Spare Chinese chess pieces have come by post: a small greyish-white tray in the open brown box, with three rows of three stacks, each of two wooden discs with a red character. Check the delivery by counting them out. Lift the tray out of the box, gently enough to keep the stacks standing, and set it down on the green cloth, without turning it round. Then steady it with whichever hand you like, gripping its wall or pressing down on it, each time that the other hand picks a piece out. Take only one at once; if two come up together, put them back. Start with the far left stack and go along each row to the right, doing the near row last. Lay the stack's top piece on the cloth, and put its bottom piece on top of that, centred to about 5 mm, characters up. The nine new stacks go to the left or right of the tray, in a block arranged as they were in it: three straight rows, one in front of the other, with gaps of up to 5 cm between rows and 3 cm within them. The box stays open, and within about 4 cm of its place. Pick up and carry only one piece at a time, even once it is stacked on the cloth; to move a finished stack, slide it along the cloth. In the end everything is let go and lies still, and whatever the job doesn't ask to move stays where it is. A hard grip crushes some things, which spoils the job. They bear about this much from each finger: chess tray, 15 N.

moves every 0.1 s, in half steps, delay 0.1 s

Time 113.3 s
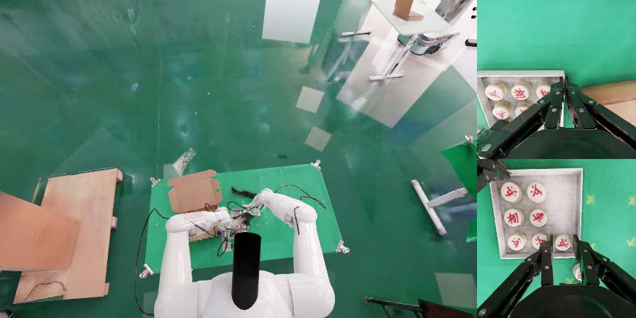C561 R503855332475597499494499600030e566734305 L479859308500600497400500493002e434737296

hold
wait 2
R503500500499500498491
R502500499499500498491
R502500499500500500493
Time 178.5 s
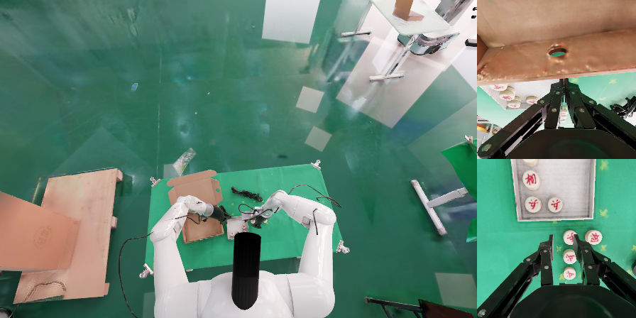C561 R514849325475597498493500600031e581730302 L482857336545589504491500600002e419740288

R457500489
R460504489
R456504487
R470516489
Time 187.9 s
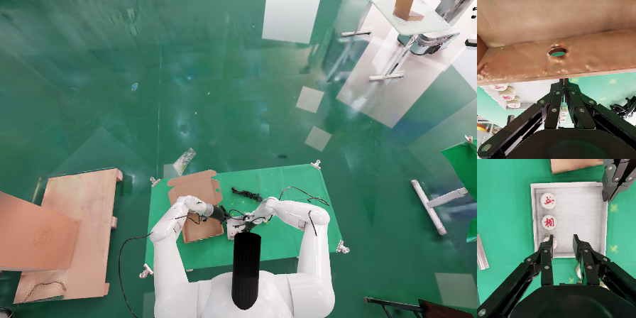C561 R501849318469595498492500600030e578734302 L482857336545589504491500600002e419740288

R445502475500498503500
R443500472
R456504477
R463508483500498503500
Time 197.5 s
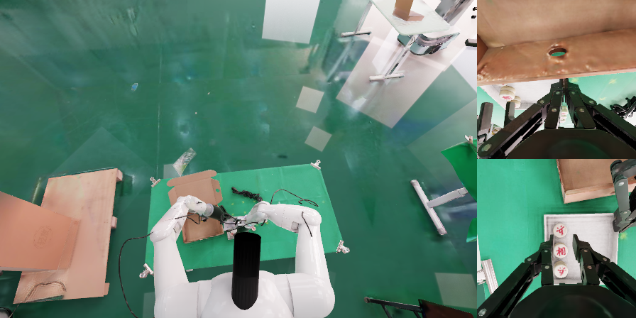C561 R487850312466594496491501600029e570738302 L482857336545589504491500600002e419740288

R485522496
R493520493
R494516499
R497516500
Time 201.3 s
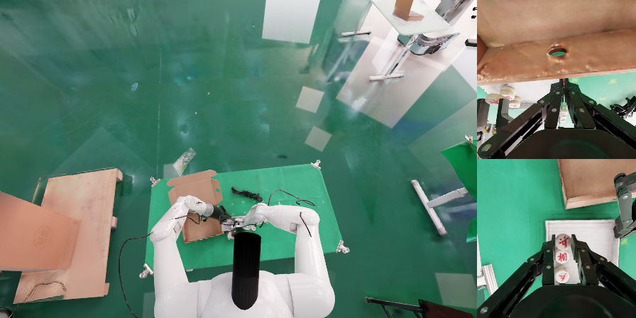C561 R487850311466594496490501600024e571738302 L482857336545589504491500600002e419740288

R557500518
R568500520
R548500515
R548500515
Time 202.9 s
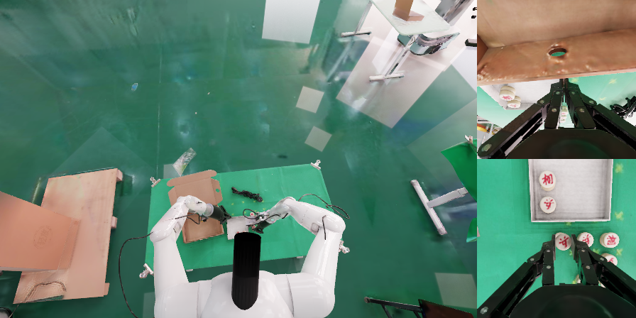C561 R519852320466594497492500600024e592734295 L482857336545589504491500600002e419740288

R495512496
R495514496
R495516496
R496512495
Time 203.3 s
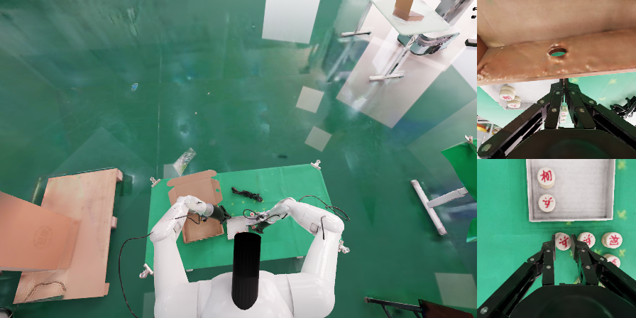C561 R519855320466594498492500600024e591735294 L482857336545589504491500600002e419740288

R496506495
R498504497
R498504497
R496504495
R496502495
R498502497
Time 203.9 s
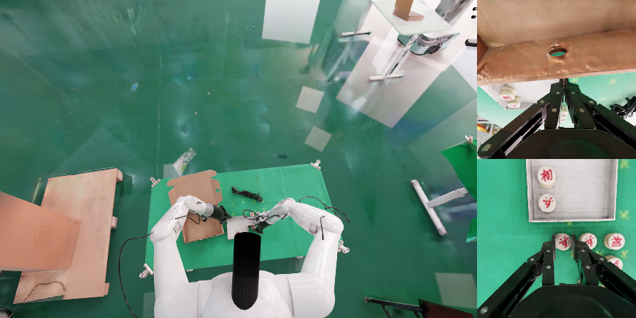C561 R518856320466594497492500600024e591736294 L482857336545589504491500600002e419740288

hold
hold
hold
hold
R500500500500500500514
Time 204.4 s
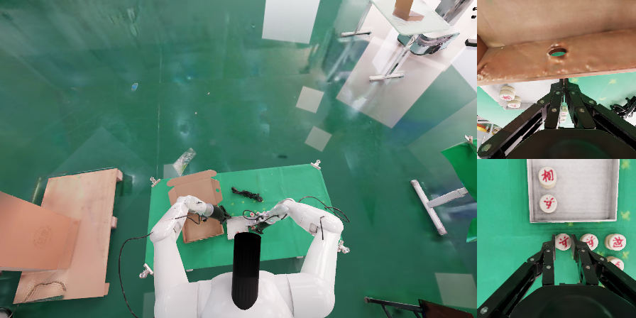C561 R518856319466594497492500600024e591736294 L482857336545589504491500600002e419740288

R500500500500500500507
hold
hold
hold
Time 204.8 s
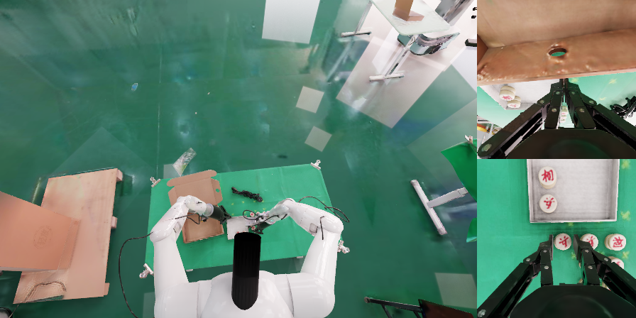C561 R518856319466594497492500600032e591736294 L482857336545589504491500600002e419740288

hold
R500494500
R500486500
R497472500
R497464502
R473470497500498497500
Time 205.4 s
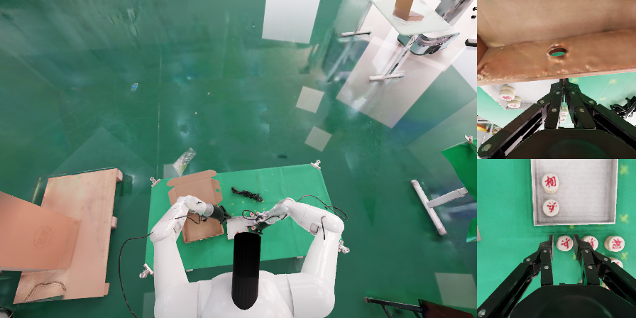C561 R517853318466594497492500600032e591735295 L482857336545589504491500600002e419740288

R453480490498500494500
R432488480498498494500
R427492481498496494500
R442496485499496496500
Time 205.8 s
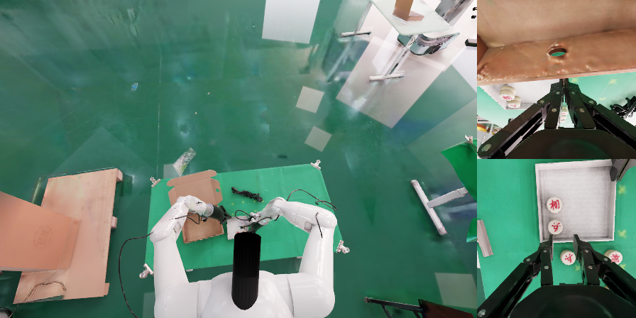C561 R506849315470595495493503600032e582734300 L482857336545589504491500600002e419740288

R450500489502496496500
R460504489
R463500490500498497500
R475506493
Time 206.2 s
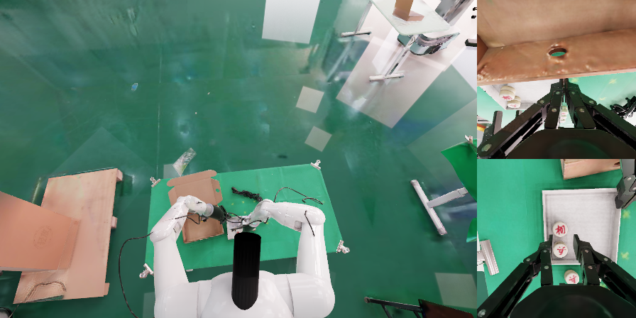C561 R497850312472596495492503600032e573735302 L482857336545589504491500600002e419740288

R483512497503498498500
R489512498
R491512494
R496514498
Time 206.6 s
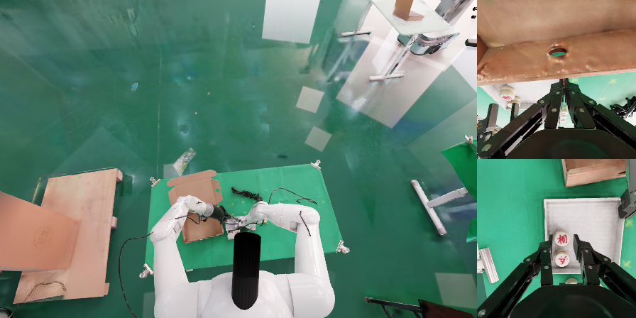C561 R494852312472596496491501600032e570737303 L482857336545589504491500600002e419740288

R502516499
R502510499
R500510500
R498512501
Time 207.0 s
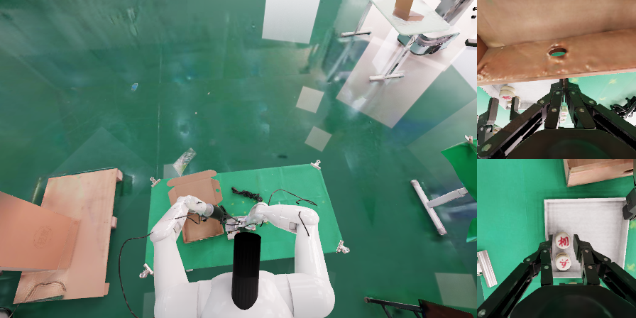C561 R494854312473596496492501600032e569738302 L482857336545589504491500600002e419740288

R500510500
hold
hold
hold
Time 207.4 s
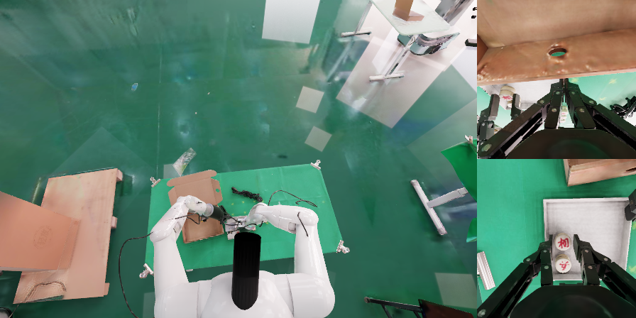C561 R494856312473596496492501600032e569739302 L482857336545589504491500600002e419740288

R501500502500500500489
R501500502500500500489
R500500500500500500492
hold
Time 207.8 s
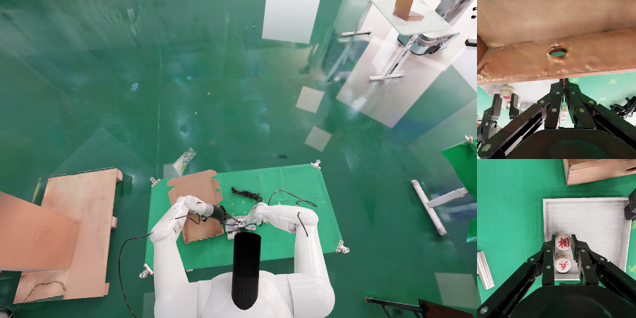C561 R494856312473596496491501600024e569739302 L482857336545589504491500600002e419740288

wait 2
R500492500500500500507
R500486500
R505472504
R509460506499502498500
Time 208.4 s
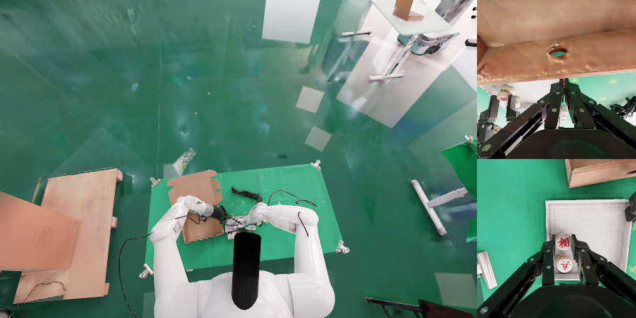C561 R494853311472596496491502600024e569738302 L482857336545589504491500600002e419740288

R507472507
R503490508
R505498504
R505498504
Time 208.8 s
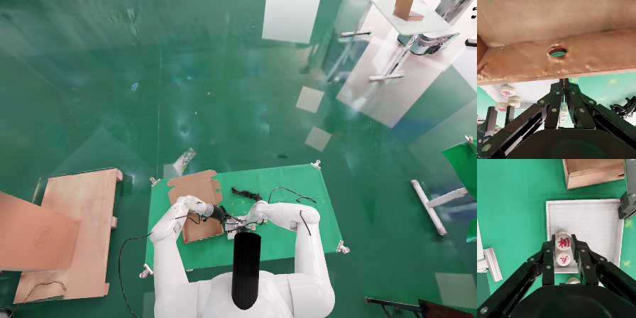C561 R495850312473596495492502600024e570736303 L482857336545589504491500600002e419740288

R504498505
R502498503
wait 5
R518500504
R536500509498500501500
R558500515
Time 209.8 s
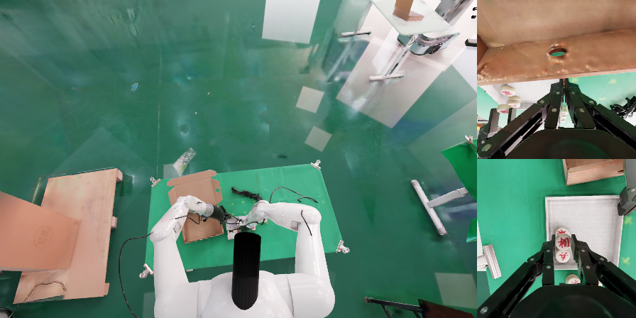C561 R497850312473596495491502600024e572735303 L482857336545589504491500600002e419740288

R566500519
R549500514
R547498513
R556498516
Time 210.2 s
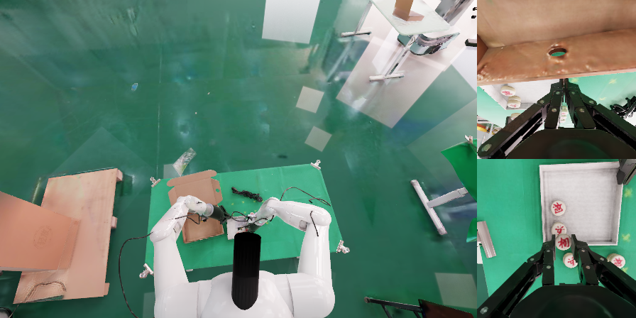C561 R509850315473596495491503600024e582733301 L482857336545589504491500600002e419740288

R574500521
R549500514
R544502513503502500500
R545504514
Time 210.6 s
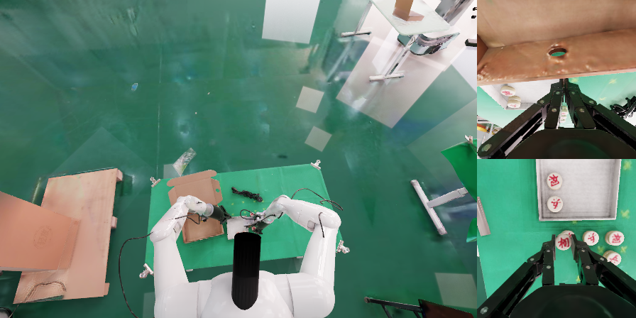C561 R520849318472596496491502600024e589731298 L482857336545589504491500600002e419740288

R549508509
R532518504
R521524502
R514520499
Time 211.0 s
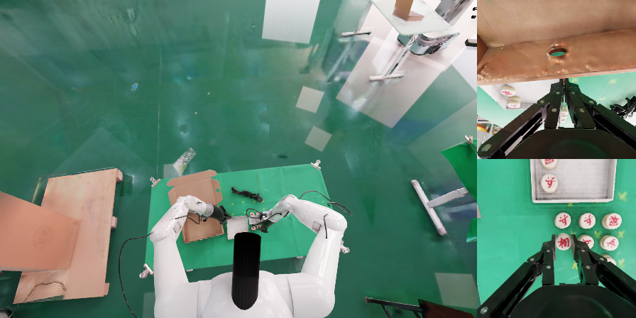C561 R527851320473596496491501600024e593731296 L482857336545589504491500600002e419740288

R503518498
R499518498
R496518495
R496518495
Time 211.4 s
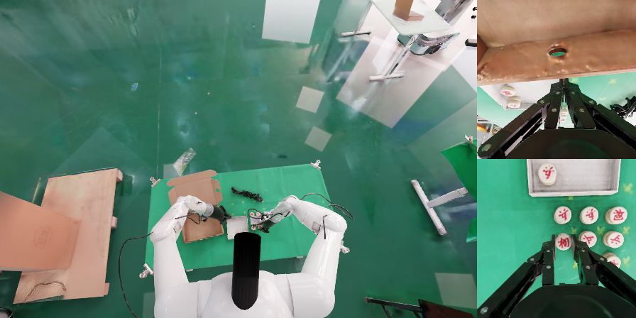C561 R529855320473596496492501600024e593733295 L482857336545589504491500600002e419740288

R496518498
R498518497
R496516495
R496512495
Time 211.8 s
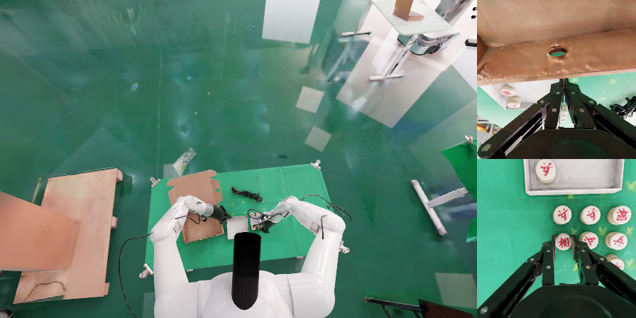C561 R529857321473596496492501600024e592734295 L482857336545589504491500600002e419740288

R496506495
R496504495
R498504497
R498504497
R496502495
R498502497
hold
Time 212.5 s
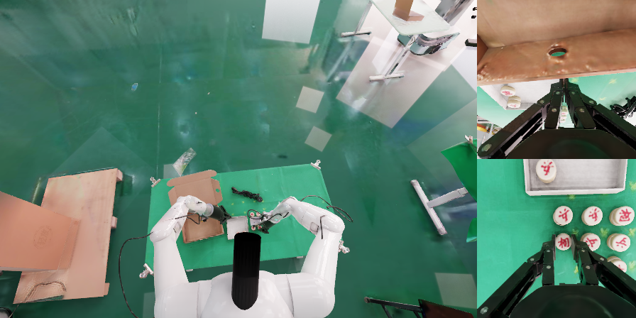C561 R528858320473596496492502600024e592735295 L482857336545589504491500600002e419740288

hold
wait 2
R500500500500500500514
R500500500500500500507
hold
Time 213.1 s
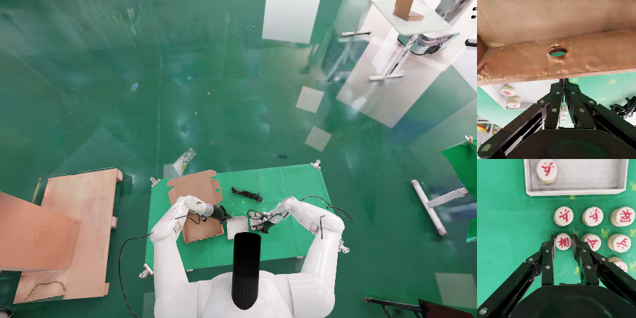C561 R528858320472596496492502600032e592735295 L482857336545589504491500600002e419740288

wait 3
R500494500
R500486500
R502470499
R505460504
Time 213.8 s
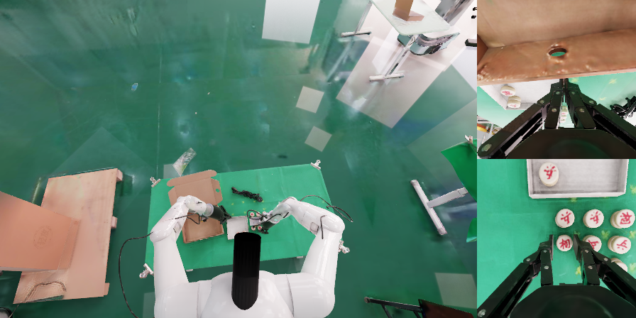C561 R528857319472596496491502600032e592734295 L482857336545589504491500600002e419740288

R486460501
R463462497
R441476491
R433490489499498498500
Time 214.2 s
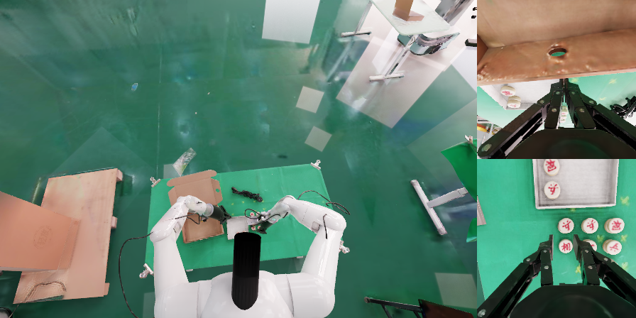C561 R521849318472596496493502600032e590731297 L482857336545589504491500600002e419740288

R442496488
R439496490
R437498488
R425496485
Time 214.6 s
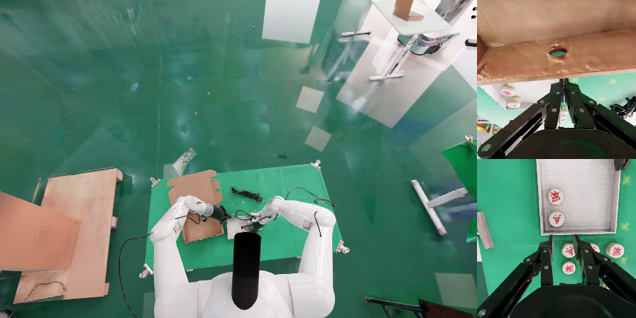C561 R509849315473596495493503600032e581733301 L482857336545589504491500600002e419740288

R450496489
R457500492
R461506494
R457504492
